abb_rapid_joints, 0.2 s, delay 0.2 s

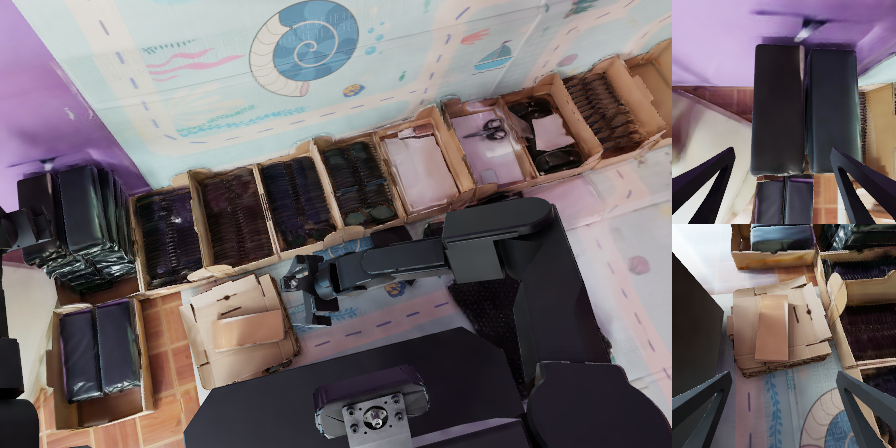R joints -52 21 104 -84 -49 8 17, 332 62 185, 5 71 -70, 100 -6 1, 99. L joints 47 -50 -43 48 63 -7 -50, 565 536 304, 51 3 -86, 7 -100 1, 90. Camera 96 30 1182, 35 -9 -93, -24 -97 0
T_ROB_R: MoveAbsJ [-52.5,21.4,104.3,-84.5,-48.7,8.3,16.8], vmax, fine, tool0;
T_ROB_R: g_MoveTo 98.9;
T_ROB_L: MoveAbsJ [47.0,-50.3,-42.8,48.2,62.8,-6.9,-50.1], vmax, fine, tool0;
T_ROB_L: g_MoveTo 89.8;

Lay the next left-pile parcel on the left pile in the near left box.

T_ROB_R: g_MoveTo 99.9;
T_ROB_L: MoveAbsJ [48.0,-50.1,-43.7,47.0,62.4,-7.2,-50.6], vmax, fine, tool0;
T_ROB_L: g_MoveTo 90.3;
